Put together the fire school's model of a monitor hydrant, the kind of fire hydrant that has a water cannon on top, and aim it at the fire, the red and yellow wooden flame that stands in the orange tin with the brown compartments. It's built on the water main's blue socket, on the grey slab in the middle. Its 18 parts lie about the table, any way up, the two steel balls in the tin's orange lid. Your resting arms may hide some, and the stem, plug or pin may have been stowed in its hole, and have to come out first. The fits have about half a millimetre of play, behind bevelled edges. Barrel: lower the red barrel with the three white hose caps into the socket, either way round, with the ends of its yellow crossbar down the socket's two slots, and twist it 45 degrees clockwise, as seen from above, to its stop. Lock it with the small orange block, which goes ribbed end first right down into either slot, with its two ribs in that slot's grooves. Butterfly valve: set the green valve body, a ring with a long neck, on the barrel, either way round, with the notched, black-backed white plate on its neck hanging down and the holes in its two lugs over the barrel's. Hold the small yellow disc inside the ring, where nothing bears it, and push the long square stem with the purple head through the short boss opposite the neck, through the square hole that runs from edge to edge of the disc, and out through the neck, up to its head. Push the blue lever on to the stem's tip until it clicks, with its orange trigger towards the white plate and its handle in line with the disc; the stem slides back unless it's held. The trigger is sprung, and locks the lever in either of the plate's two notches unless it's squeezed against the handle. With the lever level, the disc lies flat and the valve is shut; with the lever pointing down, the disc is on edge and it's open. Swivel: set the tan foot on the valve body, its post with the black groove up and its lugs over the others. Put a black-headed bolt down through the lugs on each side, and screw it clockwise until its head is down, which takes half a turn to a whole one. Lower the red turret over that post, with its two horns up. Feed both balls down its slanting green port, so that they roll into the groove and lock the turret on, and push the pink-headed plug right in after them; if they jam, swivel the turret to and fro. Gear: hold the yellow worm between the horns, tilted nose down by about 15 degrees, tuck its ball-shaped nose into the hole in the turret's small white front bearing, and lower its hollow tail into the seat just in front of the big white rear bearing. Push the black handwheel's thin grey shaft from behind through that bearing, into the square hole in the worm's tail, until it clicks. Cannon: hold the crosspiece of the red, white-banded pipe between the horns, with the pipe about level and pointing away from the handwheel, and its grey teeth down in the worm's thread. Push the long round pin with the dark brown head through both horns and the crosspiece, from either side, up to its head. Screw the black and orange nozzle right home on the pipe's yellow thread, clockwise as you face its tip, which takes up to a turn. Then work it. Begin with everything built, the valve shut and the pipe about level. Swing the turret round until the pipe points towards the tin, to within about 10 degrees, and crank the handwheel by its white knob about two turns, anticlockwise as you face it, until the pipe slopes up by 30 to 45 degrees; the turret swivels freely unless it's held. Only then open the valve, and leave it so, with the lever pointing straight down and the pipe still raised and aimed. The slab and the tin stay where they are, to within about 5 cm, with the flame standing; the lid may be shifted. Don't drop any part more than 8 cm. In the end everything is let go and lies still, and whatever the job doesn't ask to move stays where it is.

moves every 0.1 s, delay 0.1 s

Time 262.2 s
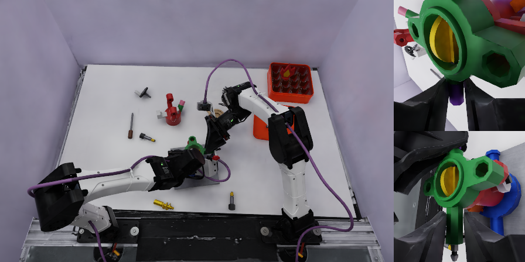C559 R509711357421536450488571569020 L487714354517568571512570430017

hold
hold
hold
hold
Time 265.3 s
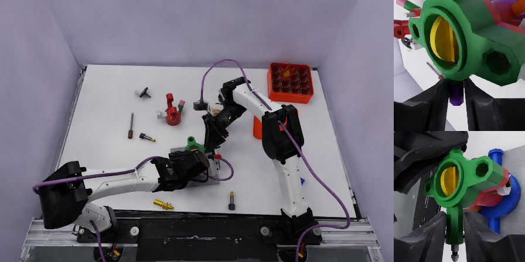C559 R509711358426536443482570569020 L487714353512567573519571432017

hold
hold
hold
hold
R500500500499501500514 L500501501499500500515
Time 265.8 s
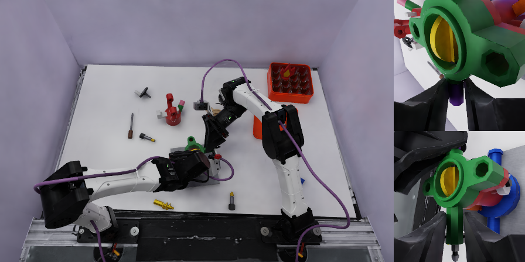C559 R509711358426536443482570569020 L487714353511567574518571433017

R500500500499500500514 L500501501499500500515
R500499500499500500511 L500501500499500501514
R500492500 L494502499498501504500
R500491500 L489505497498501507500
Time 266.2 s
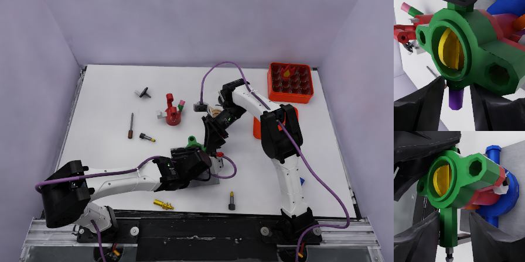C559 R509713358427536443483572568034 L491713354514565574523571433030

R500491500 L489504497498501506500
R500491500 L489504497498500506500
R500492500 L489503498499500506500
R500493500 L491502499499500505500
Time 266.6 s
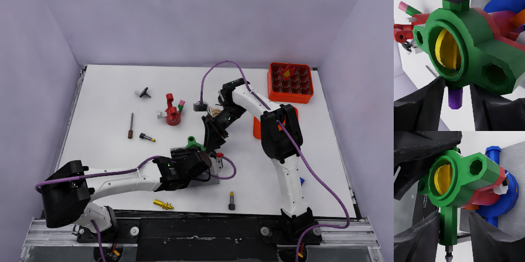C559 R509713358427537443482571568034 L490714353513567573521570432030

R500494499 L494501499500500503500
R500496500 L496500500
R500497500
R500497500
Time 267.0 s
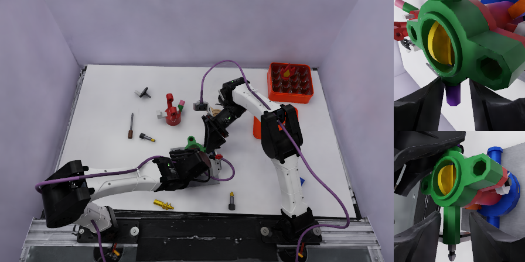C559 R509712358427536442482571568034 L488715353512568572518570431030

R499498501
R499498501
R499498501
R499498501
R499498501
R500498501
R500498501
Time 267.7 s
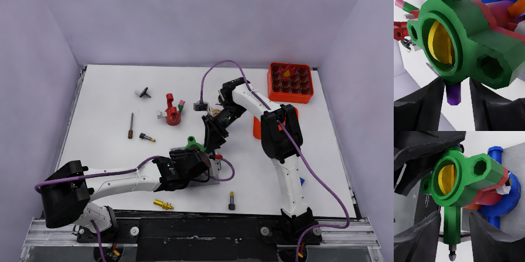C559 R509712358427536442482572568034 L488715352512568573518570431030

R499498501
R499498501
hold
hold
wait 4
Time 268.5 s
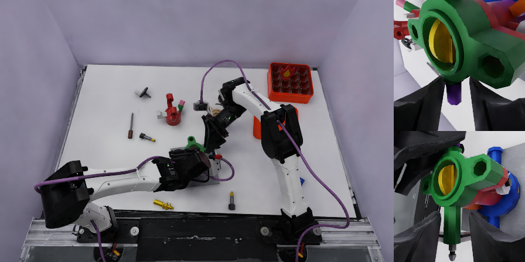C559 R509712358427536442482571568034 L488715353511567573518571432030

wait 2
R504495507501503500500 L499496493499499501500
R508491514502504499500 L498492487498498502500
R507488517505505498500 L499489482497498500500
R505487519507506497500 L503484479496498497500
R503488513507505496500 L505475485496496492500
R501488511509504496500 L503469491496494488500
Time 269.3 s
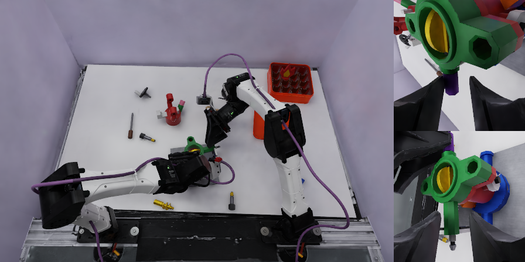C559 R510709362424537447485569571034 L487713349510569572518570431030

R506495520514506495540 L498467496493491484500
R511501530519508493540 L492467497491490481500
R517510539522511492538 L487469498489489478500
R523519545523514491511 L485471499488489477500
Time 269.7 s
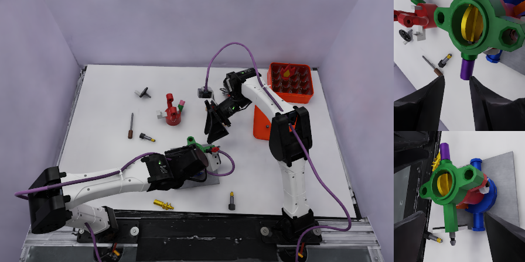C559 R510703367421544457489558581074 L487702348516568572535564432030

R519522536517511492507 L492481497490493484500
R518525538517512492500 L493482498490494483500
R518525541519513493500 L493481500490495482500
R516522533516511494500 L494484500491496485500
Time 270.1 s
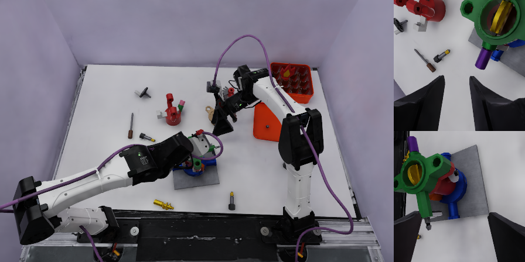C559 R515705376419552473500546589082 L483695349520568570552553433030

R518521539518514495500 L492476502493495482500
R520520545520516496500 L495473502493496480500
R516520537516514496500 L497480501493498483500
R516521542518515497500 L493475504495496481500
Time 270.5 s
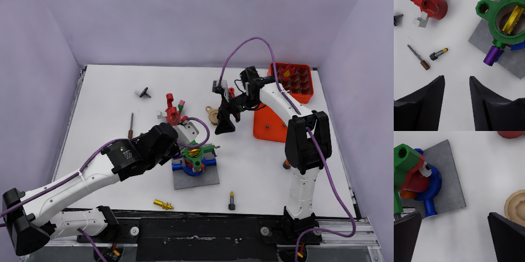C559 R520711384418557491512532594082 L477689352526568569566540436030

R516522547521517498500 L493473504495497479500
R514520538517514498500 L497478502496499482500
R513520542518516499500 L494472506497498479500
R511519547521518501500 L495469506498499477500
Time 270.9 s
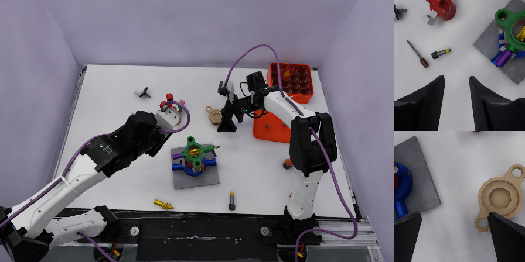C559 R523717391418557505521522595082 L471684354530564570576529442030

R506524542520518501500 L492463510499499474500
R503523539518517501500 L488456514502498471500
R500511535515513501500 L493454513504501471500
R501505528512510500500 L498457512505503474500
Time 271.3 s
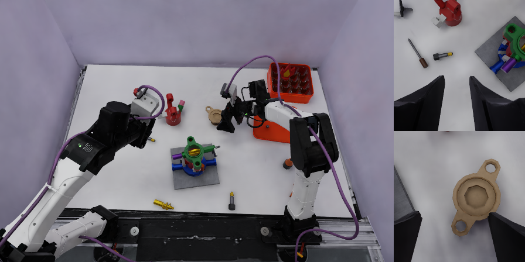C559 R525723399419553524533509594082 L462676358535557574586511451030

R502506519507508499500 L503460510506505477500
R504511512504506498500 L509468506505507483500
R504514508502505498500 L509471505505507485500
R504515506501505498500 L508472505506507487500
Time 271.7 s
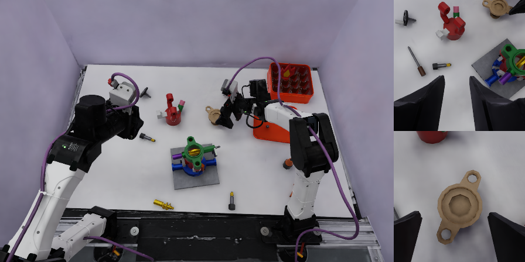C559 R525721404419550531537502593082 L458669362541548577589497454030

R503514505500504498500 L505472506506505487500
R502511504500503498500 L504472506507505488500
R501508503 L506474504506505490500
R500504500 L507476503506506491500
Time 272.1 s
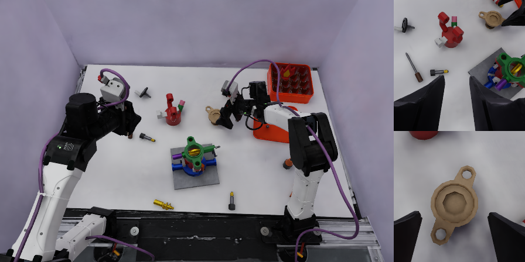C559 R526724405421551535541501591082 L456665363545542579589491455030

R499501499 L506478503505505491500
R498500498 L505478504505505491500
R498500498 L506480503505505493500
R498500498 L508483502504505494500
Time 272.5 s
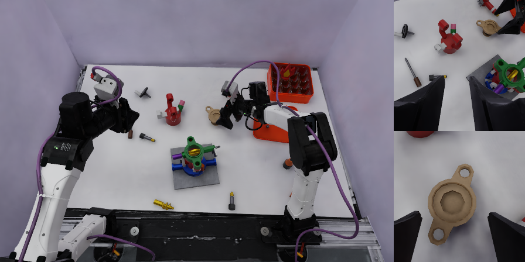C559 R526725406422551535541500591082 L455663364546538580588487455030

R499500498 L509485501504506496500
L508487501503505496500
L508488500503505497500
L507488500503505497500
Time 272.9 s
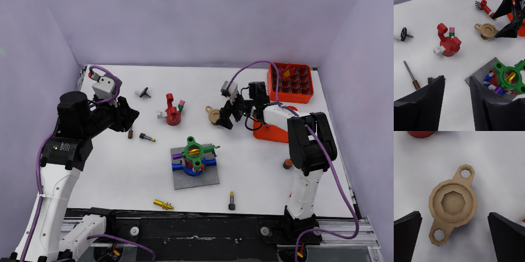C559 R526725405422551535541500591082 L455661364548535580588486454030

L506489501503504498500
L504491501502503498500
L503494502
hold
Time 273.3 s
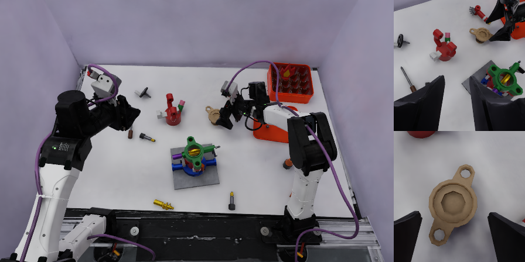C559 R526725405422551535541500591082 L457658364552532579586485450030

L500503501
L499503500
L499502500
L499502500
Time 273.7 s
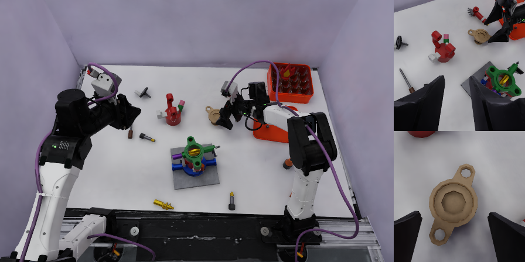C559 R526725405422551535541501591082 L457658365552532579585485450030

L499502500
L499502500
L499502500
L499502500
L499502500
R494503503 L499502500
R489508506502500501500
R485513508
R483516510
R485515511501501501500
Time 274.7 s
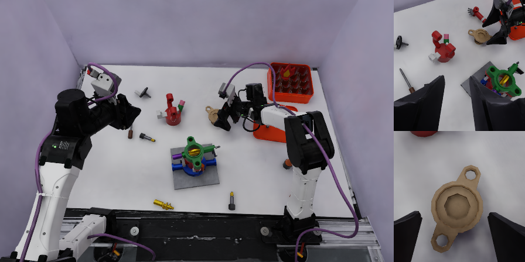C559 R523728405421552533539502592082 L457658365552532579585485450030

R488512512
R492505513502502500500
R495497514503503500500
R497492515504503500460
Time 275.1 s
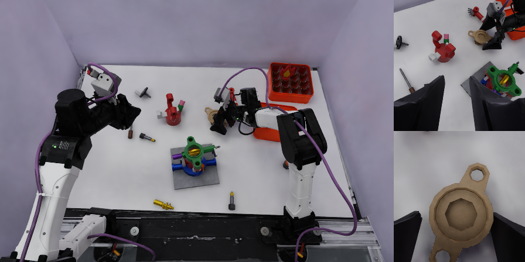C559 R520735404420552530538505592082 L457658365552532579585485450030

R498490515505503500460
R499491514505503500460
R499491514505503500460
R498491513504503501460
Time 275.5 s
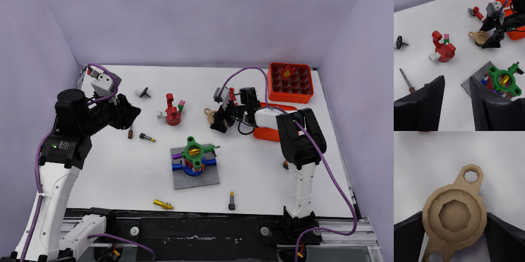C559 R520734405421553531539504592068 L457658365552532579585485450030

R498492510504502501460
R498486506
R499481502
R500469500
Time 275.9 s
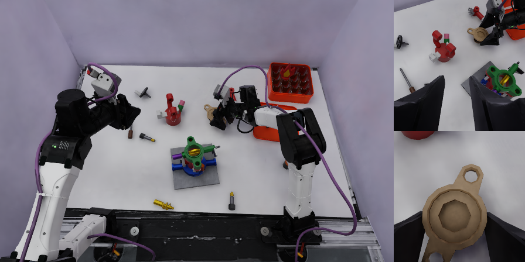C559 R519732408421551534541501591068 L457658365552532579585485450030

R501457498
R502461496
R502466495
R502477495
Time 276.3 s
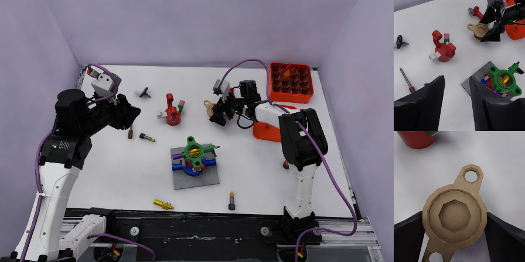C559 R519726409421551535541501591068 L457658365552532579585485450030

R502487493
R501491495
R501491497
R500494499
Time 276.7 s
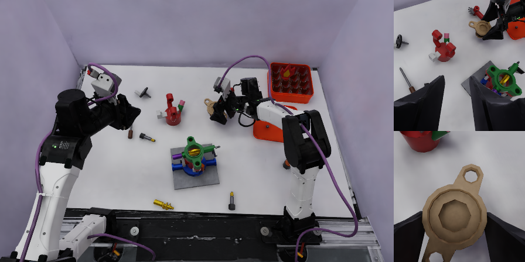C559 R519723408422552534541502591068 L457658365552532579585484450030

R500497500
hold
hold
hold
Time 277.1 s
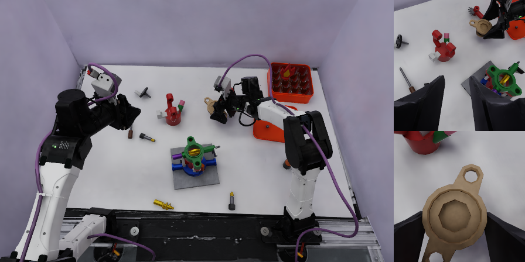C559 R519721408421551535541501591068 L457658365552532579585484450030

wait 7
R501492499493502501490
R503481498487505501490
R505476496480509502490
R507475494476511502490
R508486487473511502490
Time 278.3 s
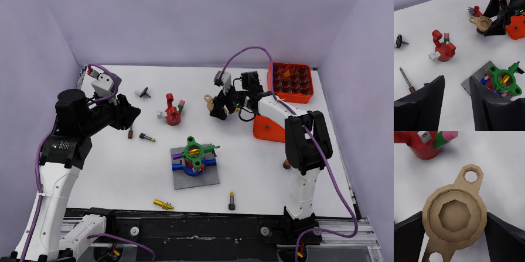C559 R519717408422553533543507590068 L457658365552532579585484450030

R511494483472511501490
R511500481473511500490 L512506504498502498529
R511502480473510500490 L524513508495503496529
R510500483475510500490 L534519513493504494521
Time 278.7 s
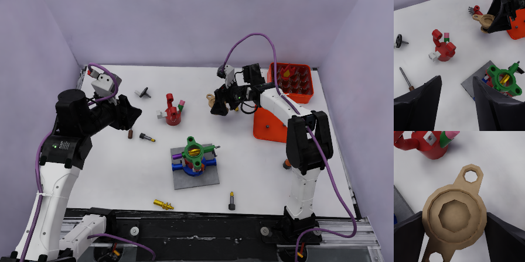C559 R520712406424558529551525582068 L457658365552532579585484450038

R510497487476510500490 L541520516493505493500
R510498490478510500490 L539517518495504493500
R509500490477510500490 L539514518496503493500
R509505489476510500490 L541509518498503492500
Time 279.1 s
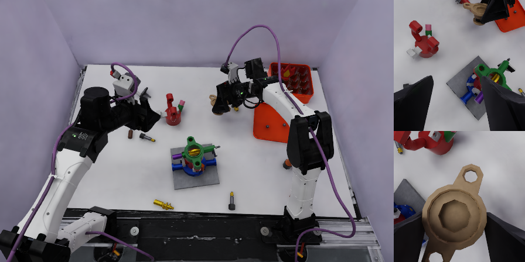C559 R522708403426562525558540571068 L469669368558539571581475447059

R509508489475510499490 L542510519498503492500
R510510489475511499490 L543512519497503492500
R510510488475511499490 L543513519496502492500
R510510488475511499490 L544512519497502492500
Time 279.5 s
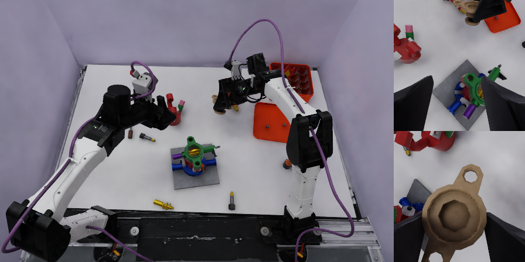C559 R524706402427565522562550561068 L479675372563541566578468446059

R509509489475511499490 L544511519497503492500
R509509489475511499490 L544510519497503492500
R510509488475511499490 L545509519497503492500
R510509487475511499490 L546505519498503492500
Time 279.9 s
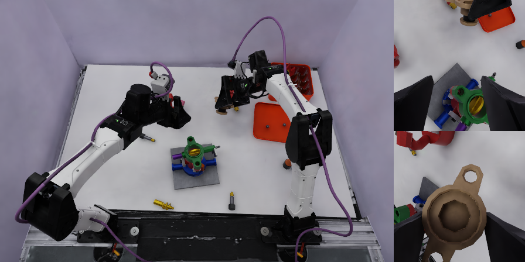C559 R526705400429568518568559544068 L492686377567545560575460447059

R510509488475511499490 L548499520500503492500
R509508488475511499490 L548496520500503491500
R509508487475511499490 L549497520500503491500
R509508486475511499490 L548500519499503492500
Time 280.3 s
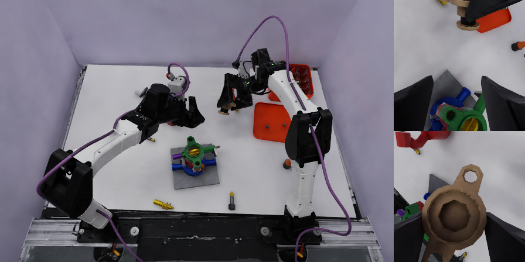C559 R528704399430570514571564530068 L502693381569547555572454448059

R509508486476510499490 L545500517499503492500
R507508488479508499490 L537496514500503493500
R506508490482507499490 L532493511501503493500
R505508492485506499490 L529490510502503494500
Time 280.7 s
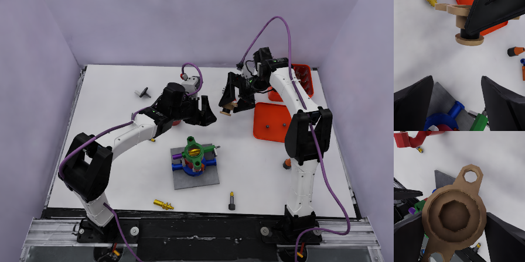C559 R530703397432573509573567512068 L514700386572548550570449450059

R505508493486505499490 L528490508502503494500
R505508495488504499490 L527492506502503494500
R505509496489504499490 L524492504502503494500
R505510496489503499490 L522491504502503495500
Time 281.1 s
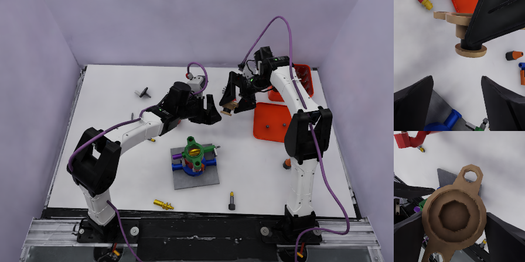C559 R530702397432573508574567506068 L518702388573548549568447450059

R505510495489503499490 L522489505502503495500
R505509496490503499490 L522487505503503495500
R505510495490503500490 L521489504502503495500
R504509495490503500490 L519490502502503495500
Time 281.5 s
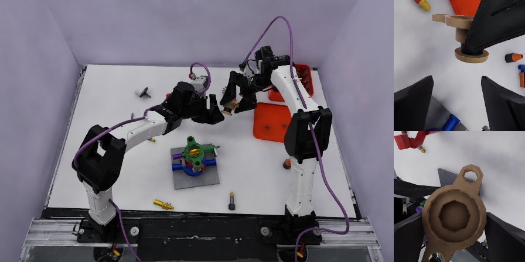C559 R531701397433573507574567503068 L521703389573548548568446450059

R504510496491502500490 L517489502502503495500
R503510495491502500490 L516487501503503495500
R502510495492501500490 L515484501503503495500
R502509495492501500490 L515484501504503495500
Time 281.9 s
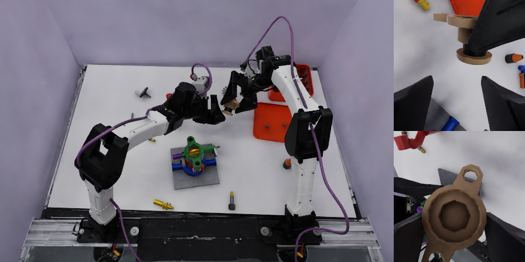C559 R531701397433574507574567502068 L522705389573548548568445451059

R502508496493501500490 L514484501504503496500
R501505497495501500490 L514485500503503496500
R500501497 L512487500503503496500
R499498498 L508492500502502497500
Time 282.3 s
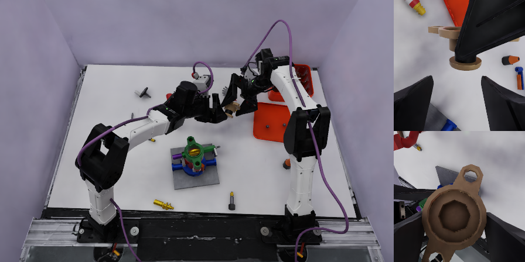C559 R532704396433574503574567496068 L523703390575546548567445450059

R499498499 L503498500
R499498500
hold
hold
